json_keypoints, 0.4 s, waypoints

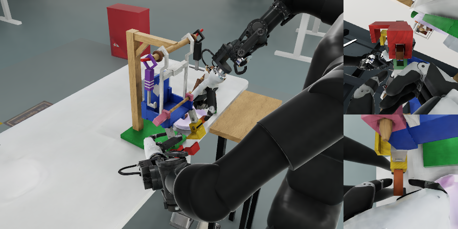R 396 -77 80, -31 52 -80, 93 -3 -38, 28, tips -3 105 203, -6 156 209, -16 119 142, -33 121 143, -50 129 144. L 411 83 109, 4 -99 16, 92 -2 -39, 43, tips 40 99 200, 44 166 205, 41 120 137, 59 124 134, 77 131 132. Camera -9 727 686, 46 -70 -55, -83 -55 1
{"right": {"points": [432.8, -139.1, 175.7, 373.8, -75.8, 89.2, 418.3, -77.3, 71.0], "thumb": [-3.3, 105.2, 203.2], "index": [-6.0, 156.5, 208.8], "middle": [-15.6, 118.9, 142.4], "ring": [-32.6, 121.5, 142.7], "little": [-50.4, 129.2, 144.1]}, "left": {"points": [406.2, 201.3, 90.0, 440.2, 82.1, 96.4, 382.1, 83.7, 121.4], "thumb": [40.3, 98.7, 200.2], "index": [44.1, 165.6, 204.8], "middle": [41.4, 120.1, 136.5], "ring": [58.5, 123.5, 134.1], "little": [76.6, 131.0, 132.0]}}

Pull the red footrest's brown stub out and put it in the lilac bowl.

{"right": {"points": [434.2, -146.3, 179.1, 371.2, -83.0, 94.2, 423.5, -84.8, 72.8], "thumb": [-3.3, 106.0, 203.0], "index": [-6.0, 155.8, 208.6], "ring": [-32.6, 121.5, 142.6]}, "left": {"points": [406.7, 210.6, 88.3, 444.7, 91.4, 92.6, 378.5, 92.9, 120.5]}}
